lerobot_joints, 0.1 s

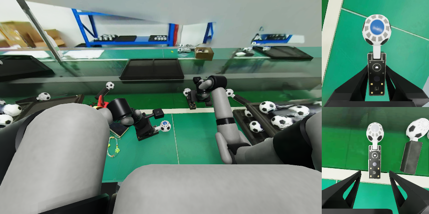R joints -9 2 -4 -113 17 89 11, 587 -147 69, 51 7 -86, 13 -99 0, 70. L joints -12 68 -34 -149 17 66 -34, 372 116 50, 12 -35 -93, -93 -36 1, 39. Torso joints 552. Base. Camera 65 60 541, 70 0 -72, 0 -100 0
{"right_j1.pos": -8.8, "right_j2.pos": 1.9, "right_j3.pos": -3.6, "right_j4.pos": -113.0, "right_j5.pos": 16.9, "right_j6.pos": 89.3, "right_j7.pos": 11.0, "right_grip.pos": 78, "left_j1.pos": -12.3, "left_j2.pos": 68.0, "left_j3.pos": -33.6, "left_j4.pos": -149.1, "left_j5.pos": 17.5, "left_j6.pos": 65.6, "left_j7.pos": -33.7, "left_grip.pos": 43, "t1.pos": 551.6, "forward.pos": 0.0, "left.pos": 0.0, "turn_left.pos": 0.0}

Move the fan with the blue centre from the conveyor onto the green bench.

{"right_j1.pos": -15.6, "right_j2.pos": 0.2, "right_j3.pos": -2.6, "right_j4.pos": -102.9, "right_j5.pos": 23.4, "right_j6.pos": 89.3, "right_j7.pos": 17.6, "right_grip.pos": 80, "left_j1.pos": -12.8, "left_j2.pos": 69.1, "left_j3.pos": -39.7, "left_j4.pos": -147.7, "left_j5.pos": 18.9, "left_j6.pos": 62.2, "left_j7.pos": -28.1, "left_grip.pos": 0, "t1.pos": 551.6, "forward.pos": 0.0, "left.pos": 0.0, "turn_left.pos": 0.0}
